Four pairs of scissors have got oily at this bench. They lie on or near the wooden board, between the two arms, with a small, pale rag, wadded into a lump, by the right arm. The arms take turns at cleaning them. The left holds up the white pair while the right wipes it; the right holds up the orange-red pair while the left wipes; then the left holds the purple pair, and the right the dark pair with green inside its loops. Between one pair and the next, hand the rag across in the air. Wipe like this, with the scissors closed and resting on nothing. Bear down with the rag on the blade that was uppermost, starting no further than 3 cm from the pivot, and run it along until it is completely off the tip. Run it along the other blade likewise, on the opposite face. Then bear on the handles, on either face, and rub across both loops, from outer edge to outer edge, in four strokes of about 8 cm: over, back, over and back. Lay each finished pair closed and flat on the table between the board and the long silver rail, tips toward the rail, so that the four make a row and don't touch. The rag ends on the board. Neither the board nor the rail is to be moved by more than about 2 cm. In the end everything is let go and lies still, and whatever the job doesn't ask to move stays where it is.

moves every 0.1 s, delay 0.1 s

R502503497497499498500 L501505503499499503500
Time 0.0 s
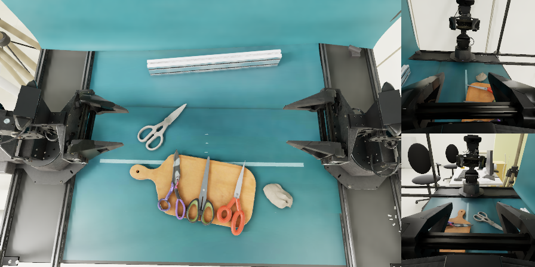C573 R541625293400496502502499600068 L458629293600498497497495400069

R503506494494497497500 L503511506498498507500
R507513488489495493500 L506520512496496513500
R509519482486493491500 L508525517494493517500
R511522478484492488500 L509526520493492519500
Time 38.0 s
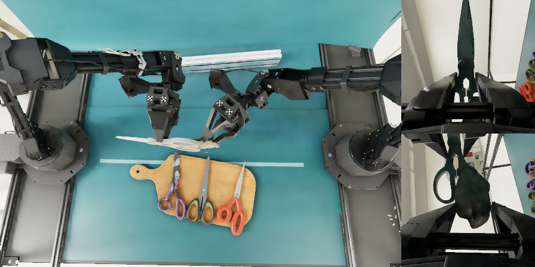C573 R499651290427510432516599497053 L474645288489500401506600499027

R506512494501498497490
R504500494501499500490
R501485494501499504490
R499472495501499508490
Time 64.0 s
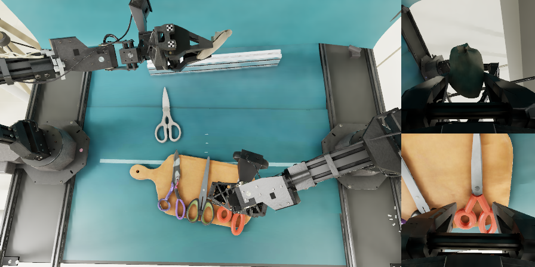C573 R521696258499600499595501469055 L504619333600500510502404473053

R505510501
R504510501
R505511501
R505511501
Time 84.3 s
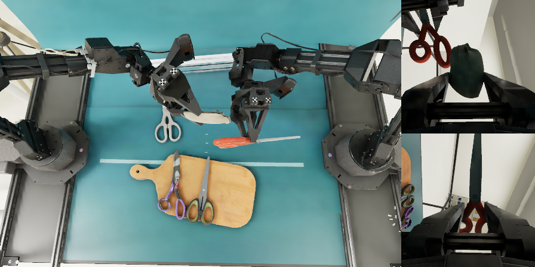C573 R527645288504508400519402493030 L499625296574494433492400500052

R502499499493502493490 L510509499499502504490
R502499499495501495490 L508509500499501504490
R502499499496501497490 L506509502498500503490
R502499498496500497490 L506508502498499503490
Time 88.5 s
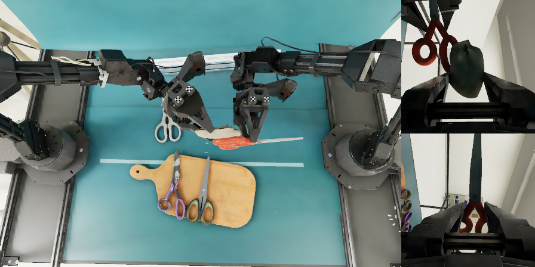C573 R527645288503500400513401500030 L505631289573497432498400502052

L497526497500500507490
L495540498500501510490
L494548497500501512490
L494537497500501509490
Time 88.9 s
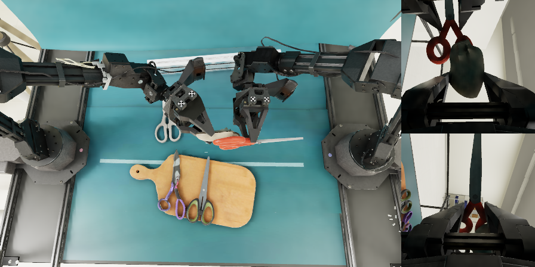C573 R527645288503500400513401500030 L505638289573502432505400502052

L493535498501500508490
L492538498501500509490
L491535497501501508490
L492527497501501507490
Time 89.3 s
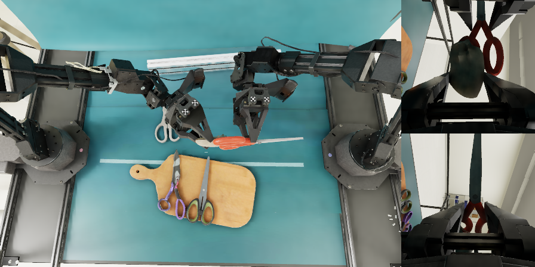C573 R527645288503500400513401500030 L504649289573509432515401502052

L494511498501501503490
L496500498500501500490
L498486498500501496490
L500473498500501493490
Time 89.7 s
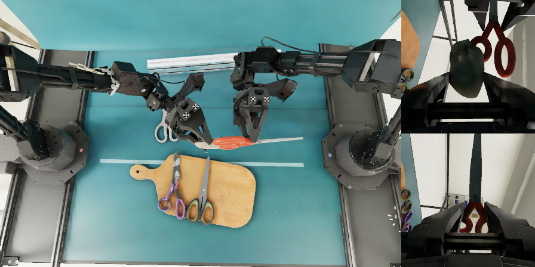C573 R527645288503500400513401500030 L503653288572512432518402502052

L501458498501501489490
L502447498501500486490
L500448497501500487490
L499452498501500488490
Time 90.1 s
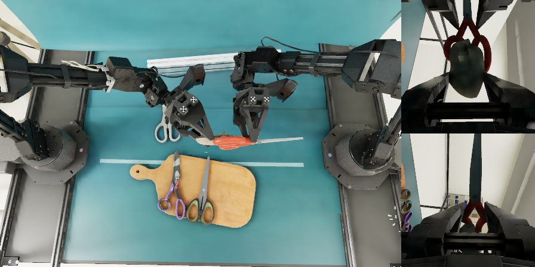C573 R527645288503500400513401500030 L504643289573505432509400502052

L498464498501501491490
L498474498501501493490
L497488503501501497490
L497495509
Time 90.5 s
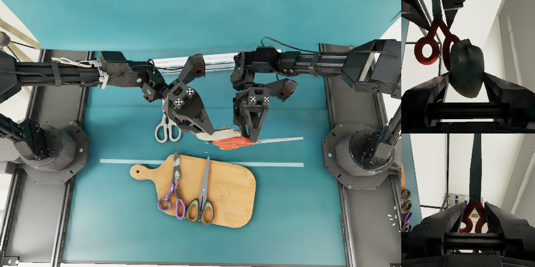C573 R527645288503500400513401500030 L505632288573498432499400502052

L497497508
L498500512
L498502513
L498502514500499501490
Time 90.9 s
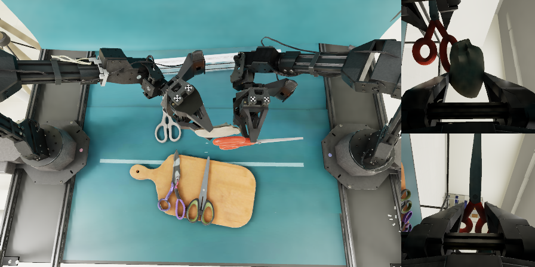C573 R527645288503500400513401500030 L504631290572497431498400501052

L498501513
L499501511
L499501512
L499502512
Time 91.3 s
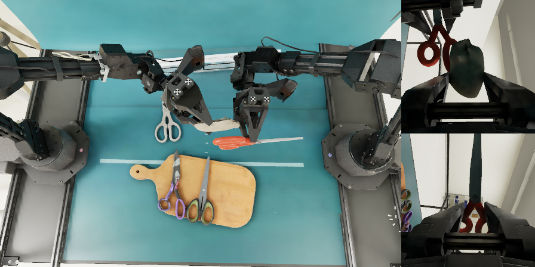C573 R527645288502500400513401500030 L504631293572498431498400502052

L499501509
L499501506
L499500504
L499500504
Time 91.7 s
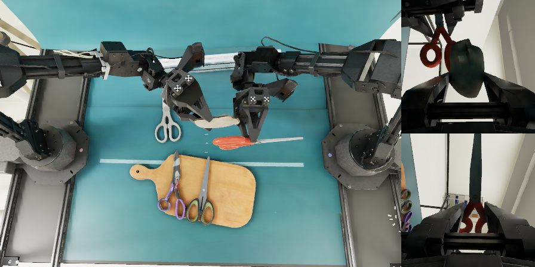C573 R527645288503500400513401500030 L504632295573498431498400501052

L499500504
L499500504
L499500503
hold
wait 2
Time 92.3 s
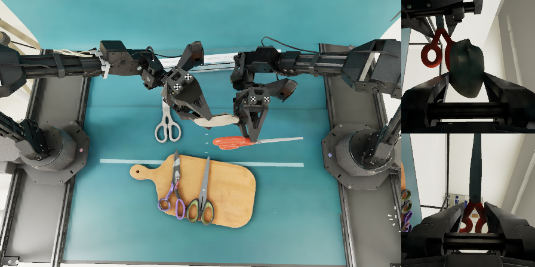C573 R527645288503500400513401500030 L504632296573498431498400501052

R503502502504502503490 L499499500502497498490
R506505506507504505490 L498500500503495497490
R507509511512505509490 L495500500506490493490
R507512515516505511490 L492499498509486491490
R505515516518504512490 L491499497511484491490
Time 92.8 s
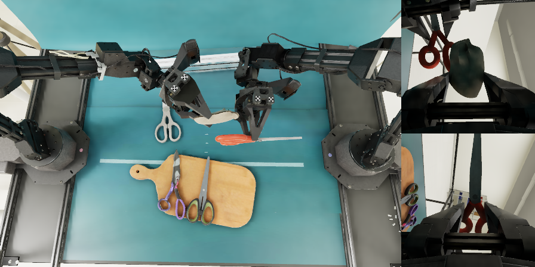C573 R529648291498510401520403490030 L504632298578497438493400495052

R503516517519503512490 L491500495512484491490
R501516516519501513490 L490503496513484493490
R500516517519499513490 L490503497514484494490
R499514517519498513490 L490504497515485495490
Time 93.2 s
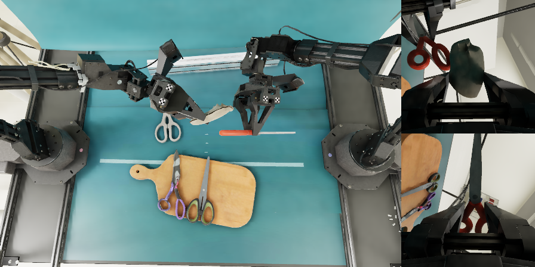C573 R529654296492531405534411469030 L501631298589496455484404477052

R498513518520497513490 L490505497516485496490
R497513519520496513490 L490507497517486498490
R496513518520495513490 L489508497517487499490
R496513519519494513490 L489509498518488501490
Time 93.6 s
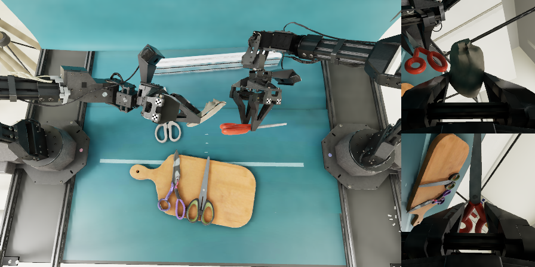C573 R529660302490550414547426452030 L499632299596498472484413454052

R496514519519493512490 L489511498518488503490
R495514519519492512490 L489511497518489505490
R495514518520491512490 L490514497518491507490
R495513518520490511490 L490515497519492509490
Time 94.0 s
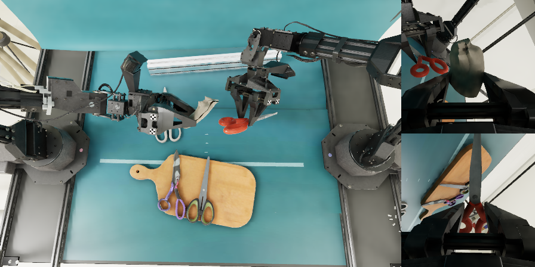C573 R528666309489565425560445443030 L496633299599504487494426433052

R495512517519489511490 L490515498519493510490
R494512516519487510490 L490516497519495512490
R494513515518486510490 L490518497518497514490
R493513516518485509490 L491518497517500515490
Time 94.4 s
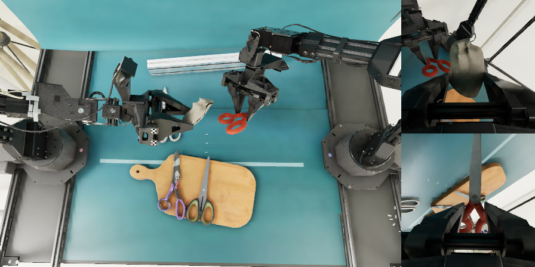C573 R527672315490579439573464442030 L493637300599516499508446416052

R493514516518485509490 L492517497516502516490
R493514516518484508490 L494514498517504516490
R493515515517483507490 L495512497517505516490
R494516515516483506490 L495512497517506517490
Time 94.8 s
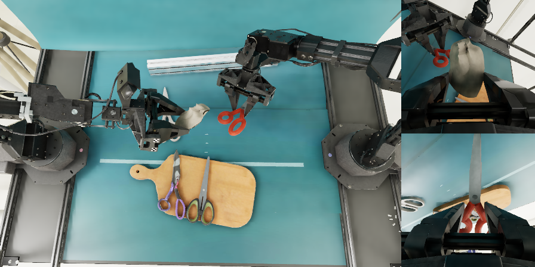C573 R526676320491588452584480449030 L490642300594533503516462409052

R493518515516482506490 L496511498516507517490
R494519515515481505490 L497512498514509518490
R495520514515481504490 L497513497510509518490
R495520513514481503490 L497515498508510518490
